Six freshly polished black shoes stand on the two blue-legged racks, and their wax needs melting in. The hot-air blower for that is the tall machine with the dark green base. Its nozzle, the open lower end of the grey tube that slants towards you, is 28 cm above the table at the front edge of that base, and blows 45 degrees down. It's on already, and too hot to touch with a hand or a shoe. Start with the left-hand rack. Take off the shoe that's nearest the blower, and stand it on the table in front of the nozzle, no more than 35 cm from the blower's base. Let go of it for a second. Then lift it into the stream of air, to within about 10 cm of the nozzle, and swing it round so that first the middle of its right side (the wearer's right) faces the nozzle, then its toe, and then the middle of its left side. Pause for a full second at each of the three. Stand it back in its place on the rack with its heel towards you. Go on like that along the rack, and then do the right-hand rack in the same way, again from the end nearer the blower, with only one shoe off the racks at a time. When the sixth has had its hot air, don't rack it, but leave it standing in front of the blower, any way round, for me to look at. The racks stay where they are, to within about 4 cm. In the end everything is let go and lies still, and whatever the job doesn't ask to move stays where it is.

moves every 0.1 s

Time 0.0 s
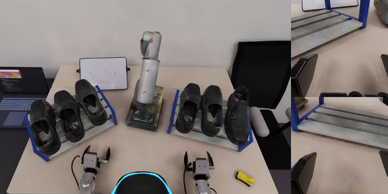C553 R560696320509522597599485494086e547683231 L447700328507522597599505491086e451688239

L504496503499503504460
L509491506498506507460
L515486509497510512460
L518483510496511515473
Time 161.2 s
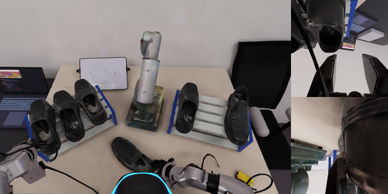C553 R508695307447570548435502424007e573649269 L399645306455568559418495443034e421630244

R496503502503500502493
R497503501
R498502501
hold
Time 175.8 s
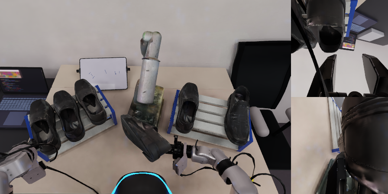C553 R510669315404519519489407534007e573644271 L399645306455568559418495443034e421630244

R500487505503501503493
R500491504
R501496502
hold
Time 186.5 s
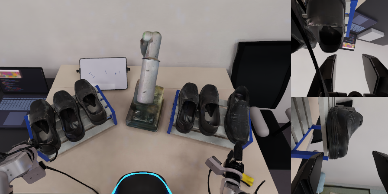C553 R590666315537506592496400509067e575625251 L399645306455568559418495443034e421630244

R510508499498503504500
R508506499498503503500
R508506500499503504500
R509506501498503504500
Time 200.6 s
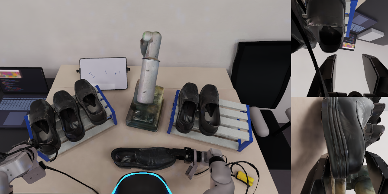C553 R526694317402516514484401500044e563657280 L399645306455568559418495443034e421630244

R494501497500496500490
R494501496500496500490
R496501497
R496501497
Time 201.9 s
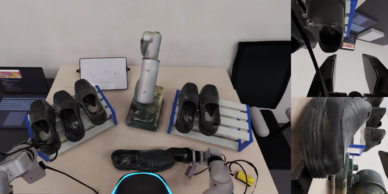C553 R524694316402517511483401500083e563657281 L399645306455568559418495443034e421630244

hold
hold
hold
hold
R503503500499500495500
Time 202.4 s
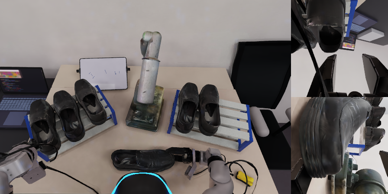C553 R525694316402517511483401500086e563657281 L399645306455568559418495443034e421630244

R506506500499500489500
R511508500498500485500
R512507501498500484500
R515509500497499482500
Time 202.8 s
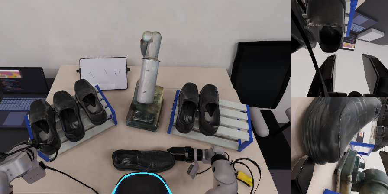C553 R528696317406532512467405501086e565653280 L399645306455568559418495443034e421630244

R517508500496499482500
R518508499496499482500
R519510497496500483500
R517508497497500486500
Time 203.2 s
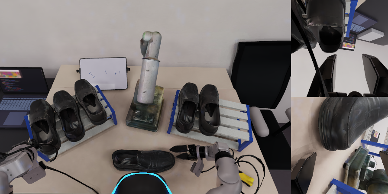C553 R533697318413549511451413503086e566649280 L399645306455568559418495443034e421630244

R511506497498499491500
R509505498498499494500
R511506498499500496500
R512505499499500497500
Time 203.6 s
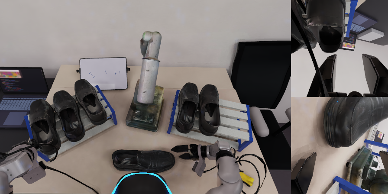C553 R535697318415551510449414503086e566648280 L399645306455568559418495443034e421630244

R513505499499500497500
R513506498499500496500
R510506498499500496500
R507505498499500496500
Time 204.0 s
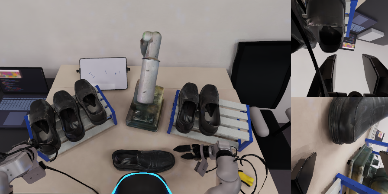C553 R538697318415552510448414503086e565649281 L399645306455568559418495443034e421630244

R505505498499500496500
R504504498499500497500
R504504498499499497500
R504504498
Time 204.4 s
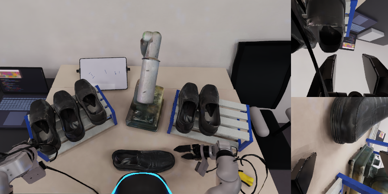C553 R538697318415552510448415504086e565649281 L399645306455568559418495443034e421630244

R504504499
R502502499
hold
hold
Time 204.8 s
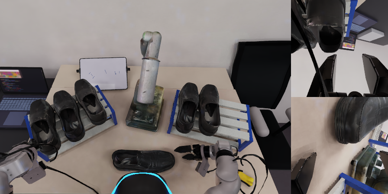C553 R539698318417555509446416504086e565649281 L399645306455568559418495443034e421630244

hold
hold
R508493498499504502500 L507500505500505498491
R516486495498508503500 L514500510501509497491
R521482493497514505500 L523501514501515495495
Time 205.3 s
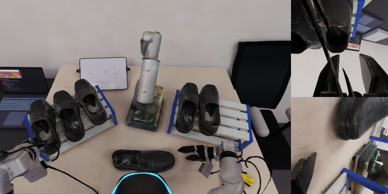C553 R544696316418555513446416509086e568647279 L402645309462568562414497450026e421629245

R519481493497518507500 L527501514502517494500
R517481494497520508500 L532502513502520493500
R515480495497521509500 L534502511503521492500
R514481496497521510500 L537503510503522493500
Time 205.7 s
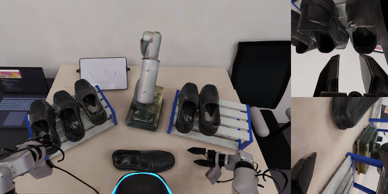C553 R552691313420551531455414526086e573643270 L414646313484568572405508471026e421629246

R514481496497522510500 L537503508503522493500
R514481497497522510500 L538504508503521493500
R515481497498522509500 L539504508503521493500
R515483498498522509500 L540505510505521493500
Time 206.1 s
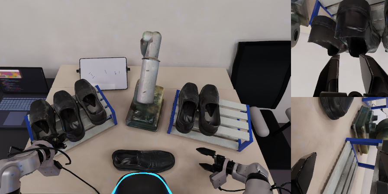C553 R558685311426546548471413540086e576637261 L427647316510565575401517498026e421630246

R516485496497523509500 L541505511506521492500
R516486496497523509500 L540506511507521492500
R515487496497522508500 L540506510508520492500
R515489496497519507500 L538511509508520493500
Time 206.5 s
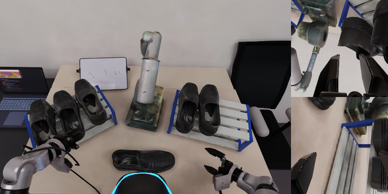C553 R563680309436543564490413548086e576631255 L442649320535557574406526524026e421630246

R514491497497518506500 L537515508509520492500
R512494496497515506500 L533520505511520492500
R511495496497514505500 L531523502512519492500
R508498498498509503500 L526526494514518491500
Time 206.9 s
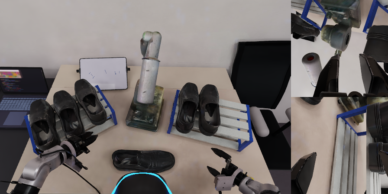C553 R566678308444541572503414551086e575627253 L453658321557545569418531547026e420631247

R506499499499506501500 L522527489515518491500
R504501499499503500500 L516527482516518491500
R504501499 L511528478516517493500
R504501499 L506518484512511495500
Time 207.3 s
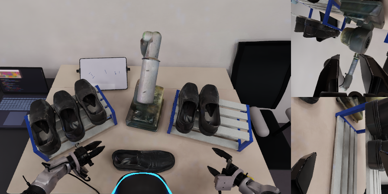C553 R567677308445541573505414552086e575626252 L459667316572529563431530566026e420631248

R504501499 L511517495509513499500
R503501499 L518520504507516501500
R502501500 L526523510505520505500
L523518513505517507500e506513535
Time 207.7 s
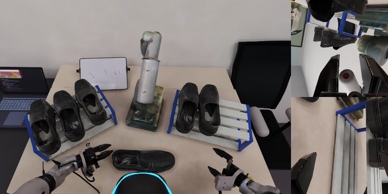C553 R567678307447542574505415552086e575626252 L468676315585526545449524582026e421634262

L515510512504511506500e504511519
L514503511504510508500
L516497511505511509500
L516501507503511510500
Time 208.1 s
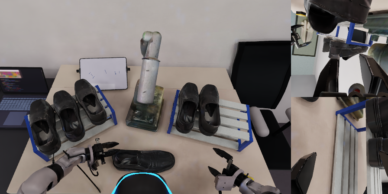C553 R567678307447542574506415552086e575626252 L473679318588532534458519589026e423636268

L509504505502512511500
L505504504502514514500
L498504504501514516500
L493504502501513515500
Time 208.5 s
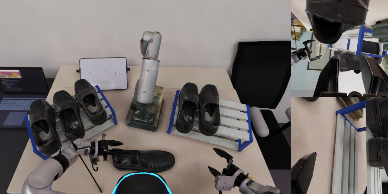C553 R568678307447542574505415552086e575626252 L477682318587547517475512596026e426635274

L492503502501508510500
L492503502501507509500
L492502502501508509500
L493501503501506507500
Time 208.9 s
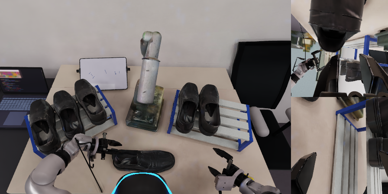C553 R568678307447542574505415552086e575626252 L475684318583556507484511598026e428634276

L493501503501505507500e507491507
L492500502501505507500e508489507
L495499502501503505500
L493501502
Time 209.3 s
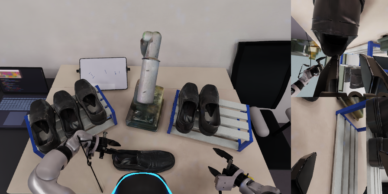C553 R568678307447542574505415552086e575626252 L473685317579562502490510599026e430632278

L497498503
L498496504
L499496504
L499495504
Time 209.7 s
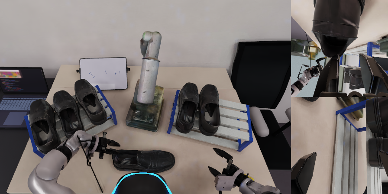C553 R568678307447542574505415552086e575626252 L473685317578562502489510599026e430632278

L499496503
L499498502
hold
hold
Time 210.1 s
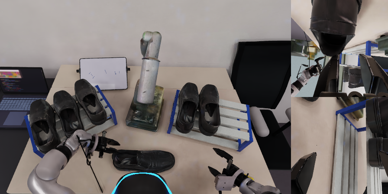C553 R568678307447542574505415552086e575626252 L472684318578562503489509599026e430632278

hold
hold
L502503500503503502500
L504506501506505504500
L509515501508507506500
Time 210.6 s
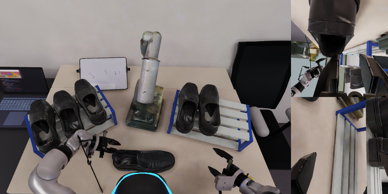C553 R568678307447542574505415552086e575626252 L473684318578563503491506599026e430632279

L512520501508507506500
L510517499506506504500
L508515499503503502500e509500510
L509514500502502501500e510500510
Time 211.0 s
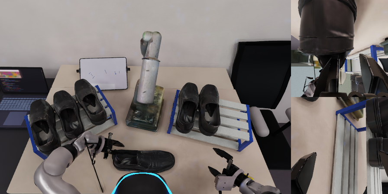C553 R568678307447542574505415552086e575626252 L477691319575567503498498600026e433633282

L508514500
L505510501
L505509500
L505509500
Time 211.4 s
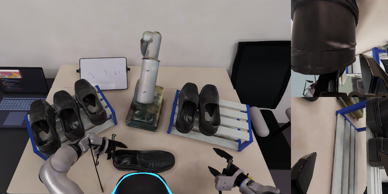C553 R568678307447542574505415552086e575626252 L480694319574567503498497600026e435634284

L504509500
L505508501
L505507501
L504505501500500501474
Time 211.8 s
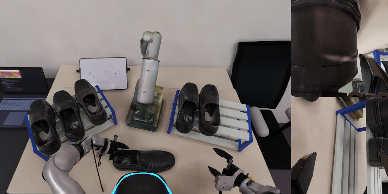C553 R568678307447542574505415552086e575626252 L481696319574567503499497600026e436636286

L501503500500500501474
L500502500500500501488
L500502498500500500494
L500502498500500500494
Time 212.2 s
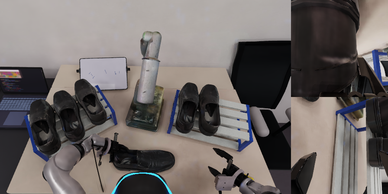C553 R568678307447542574505415552086e575626252 L481696320574567504498497600007e436636286

L500502498499501501494
L500502498
L500502499
L500502499
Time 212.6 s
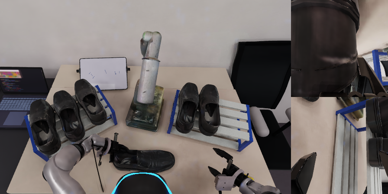C553 R568678307447542574505415552086e575626252 L481696320574567504498496600007e436636286

L500502499
L500502499
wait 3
L502490500499498499494
L505479501498496499494
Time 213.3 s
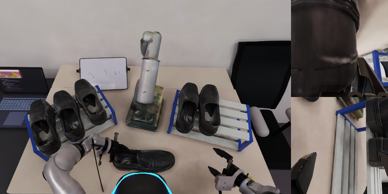C553 R568678307447542574505415552086e575626252 L481696319573568503497498600007e437635286

L515482501495490497494
L526488503494484494494
L533489498494479493494
L534484491495478494494
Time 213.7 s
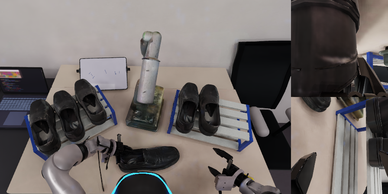C553 R568678307447542574505415552086e575626252 L487695318572568509482507598007e437632286

L533483482495477495494
L531485475495478496494
L528487472494478495494
L527486471494478494494
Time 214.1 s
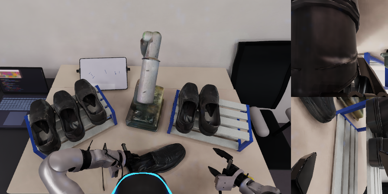C553 R568678307447542574505415552086e575626252 L496693309567570524453515587007e437628284

L524484475492478494494
L522481479491478494494e500503501
L519480485488480494494e501500501
L517477491487482494494
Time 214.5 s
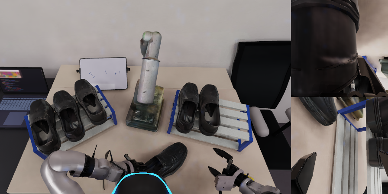C553 R568678307447542574505415552086e575626252 L502690301562573530434527570007e437628285

L511477495484485494494
L506477498483485494494
L497478501481487493494
L491478502480488492494
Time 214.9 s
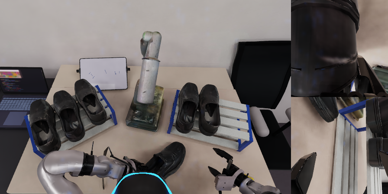C553 R568678307447542574505415552086e575626252 L502685298560576524426541554007e438625284

L484479506481487492494
L481481504482487491494
L483483504483486491494
L486485505484484491494
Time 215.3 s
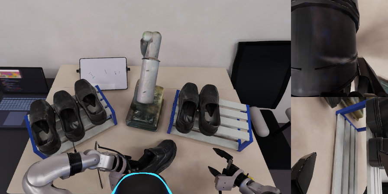C553 R568678307447542574505415552086e575626252 L494680299562577515423557527007e431623276

L494484507484484490494
L497483508484484489494
L499481508484485489494
L499480508483485488494
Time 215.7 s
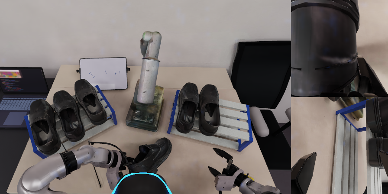C553 R568678307447542574505415552086e575626252 L492676300567574510426567501007e429623273

L497478508483487487494e493506493
L494477508483488485494e493507493
L491473511485489483494
L490470512486490482494
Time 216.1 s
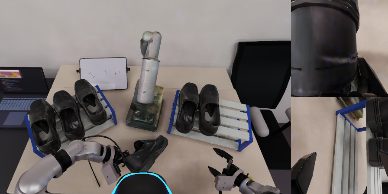C553 R568678307447542574505415552086e575626252 L489671302576565505437574477007e427625272

L487473514487490480494
L486474515488491479494
L491475518491491477494
L495477520494491478494
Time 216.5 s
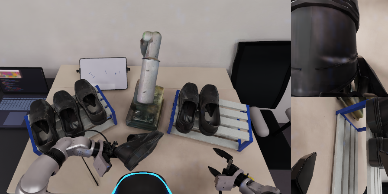C553 R568678307447542574505415552086e575626252 L484667305585552504453579460007e427627272

L499480518497493482494
L500481516499494484494
L501482515500494485494
L502483514500494485494
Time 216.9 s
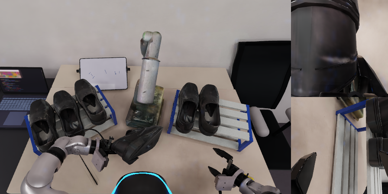C553 R568678307447542574505415552086e575626252 L483665310592538507470582452007e427631274

L502483513501495487494
L502482513501495487494
L501482514501494486494
L500482513501494486494
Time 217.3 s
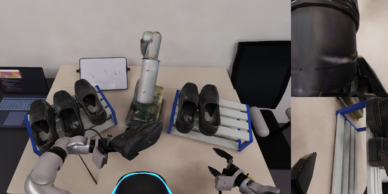C553 R568678307447542574505415552086e575626252 L483665312595530510479583449007e428633276

L500483510502495490494
L501484507503497493494
L502485505503498495494
L502485505503498495494
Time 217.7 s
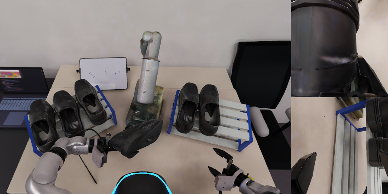C553 R568678307447542574505415552086e575626252 L483664313596526513484584448007e428634276

L502486505503498495494
L501488504502498496494
L501492503502499497494
L500496501
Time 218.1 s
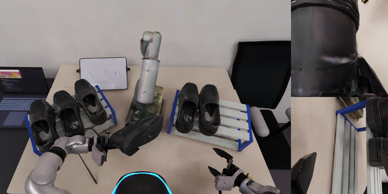C553 R568678307447542574505415552086e575626252 L483660315597522515488586450007e428633276

hold
hold
L499503500
L499502500
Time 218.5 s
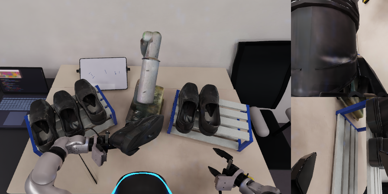C553 R568678307447542574505415552086e575626252 L483660315597521515489586450007e428633276

hold
hold
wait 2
L499502493505502499494
L497504487509504497494
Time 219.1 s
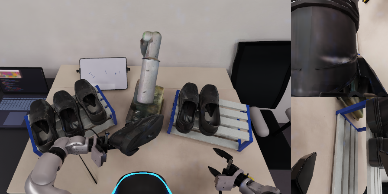C553 R568678307447542574505415552086e575626252 L483661314597520515490587453007e427635276

L497511485516505496494
L500516487520505496494
L501518492524501498494
L501518496526498500494
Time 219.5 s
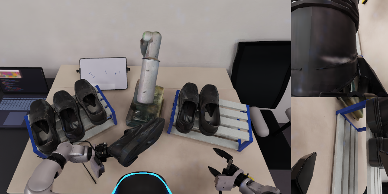C553 R568678307447542574505415552086e575626252 L482667309598513514492594468007e425640273

L503515498527496501494
L505515497526495501494
L504512497525493502494
L503511497524492502494
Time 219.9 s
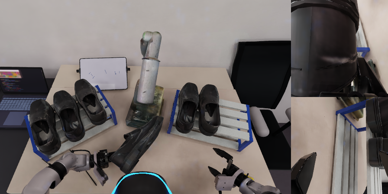C553 R568678307447542574505415552086e575626252 L483674308597509525492600497007e422643268

L501509496524492503494
L499508495524491503494
L495506494525491503494
L493504492524491503494
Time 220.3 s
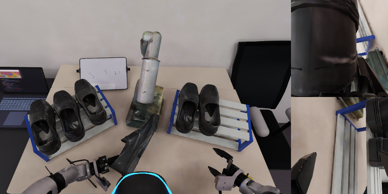C553 R568678307447542574505415552086e575626252 L481677306593504537487597521007e420643263

L490503490524492504494
L487503489523492504494
L486500488520494504494
L487498489517495504494
